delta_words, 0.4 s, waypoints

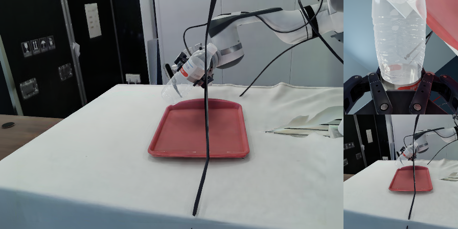R 31 239 883, -32 -2 -95, 70 67 -25, 63. Camera 391, -3 38 92, 100 8 0

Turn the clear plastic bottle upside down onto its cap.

R left 1 down 1 near 5 tipaway 18 cw 1 tipleft 53 close 27
